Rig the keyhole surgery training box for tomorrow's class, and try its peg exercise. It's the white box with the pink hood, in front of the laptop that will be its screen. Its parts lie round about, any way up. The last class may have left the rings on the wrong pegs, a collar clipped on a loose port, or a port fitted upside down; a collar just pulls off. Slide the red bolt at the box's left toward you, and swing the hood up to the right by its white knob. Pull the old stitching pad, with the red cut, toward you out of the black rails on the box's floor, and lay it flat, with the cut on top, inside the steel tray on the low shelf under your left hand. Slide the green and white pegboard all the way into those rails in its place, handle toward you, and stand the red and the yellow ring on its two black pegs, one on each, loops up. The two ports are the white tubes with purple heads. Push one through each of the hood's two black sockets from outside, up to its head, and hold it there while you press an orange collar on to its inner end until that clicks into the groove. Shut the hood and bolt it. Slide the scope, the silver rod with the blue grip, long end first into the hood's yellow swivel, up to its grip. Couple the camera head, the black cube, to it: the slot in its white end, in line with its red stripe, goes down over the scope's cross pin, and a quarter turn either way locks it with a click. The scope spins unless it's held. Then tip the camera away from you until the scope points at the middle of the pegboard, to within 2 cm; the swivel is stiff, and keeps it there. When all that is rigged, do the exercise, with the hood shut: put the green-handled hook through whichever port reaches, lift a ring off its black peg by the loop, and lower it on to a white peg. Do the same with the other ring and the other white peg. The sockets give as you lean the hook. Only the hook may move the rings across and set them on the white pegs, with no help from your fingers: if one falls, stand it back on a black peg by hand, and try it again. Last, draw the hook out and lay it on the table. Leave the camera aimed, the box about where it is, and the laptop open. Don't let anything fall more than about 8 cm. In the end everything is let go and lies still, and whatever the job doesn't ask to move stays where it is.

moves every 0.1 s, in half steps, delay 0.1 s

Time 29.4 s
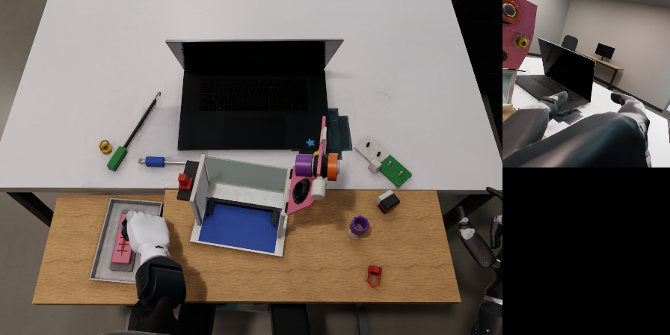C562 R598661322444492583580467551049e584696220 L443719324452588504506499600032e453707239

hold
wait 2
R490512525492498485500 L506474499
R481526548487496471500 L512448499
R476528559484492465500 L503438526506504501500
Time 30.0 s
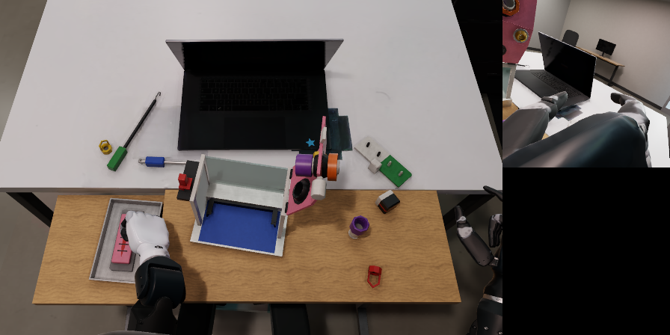C562 R597663324444499583578464552049e585695221 L444717323452588503506500600033e453706241

R476524557486492465500 L491442551510508503500
R486512538492494477500 L486462542506506503500
R487508531494494481500 L479474548504506504500
R487514531494494477500 L478480561502510502500
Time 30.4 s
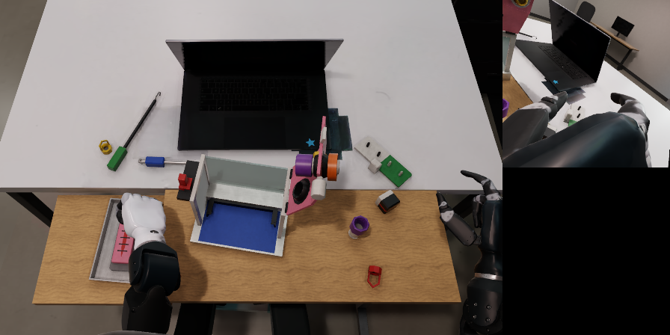C562 R593669334442518580566453558049e590691228 L443708331453588509511496599033e450704249

R486518536491494475500 L471478571504510504500
R486516536491494475500 L467476574504508502500
R485514534491494475500 L467482574500510498500
R485514534491494475500 L465484574500510496500e440466562
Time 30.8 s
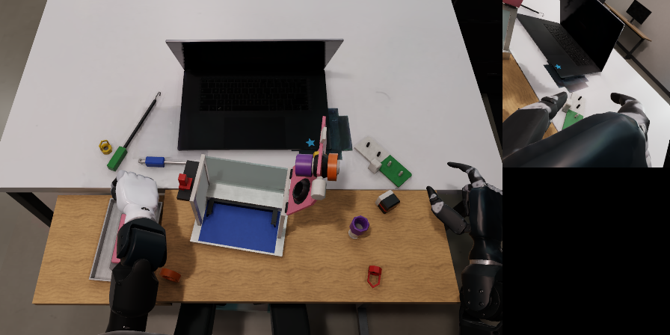C562 R590673339444531577557447563049e593689232 L439706343454588513517495598033e445701258

R487514531493492475495 L461482574499506494500e434460563
R487514531493492475495 L453482571497504492500
R489514529491494475500 L457480573497506490500
R489514529491494473500 L455480569498500482500
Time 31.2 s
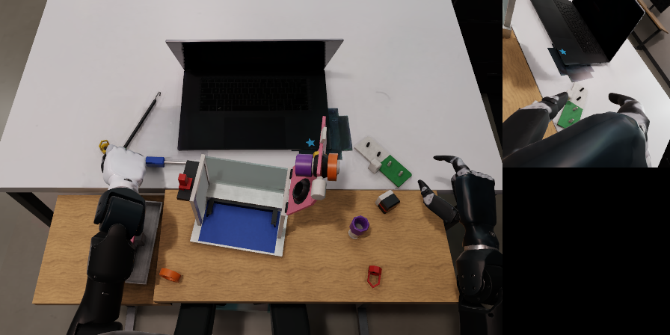C562 R587677345448546572543442569045e596685238 L432705358462592513523495597033e433693270

R489514529493492471500 L451478567498496478500e448442558
R491512527493492475500 L456480559496496478500e445442550
R489514529493492471500 L445478554496492478500
R487518533490492465500 L447480552497488472500
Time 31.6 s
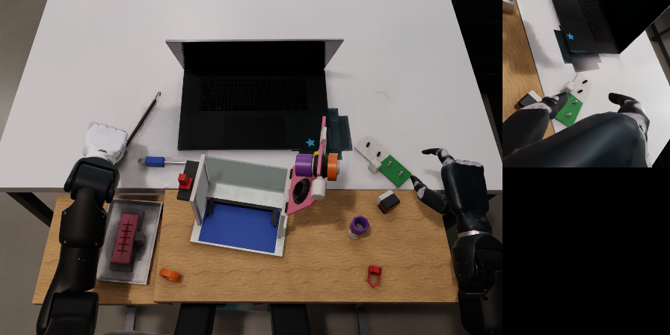C562 R585680350453558567530439573045e597682243 L425703368477597510520495598033e426684279

R486518536490490463500 L448484545497484468500
R486516536490488463500 L452486537497482468500
R489516533492488463500 L457494529497480468500e475452529
R491514531492488463500 L462502522495478468500e476456525
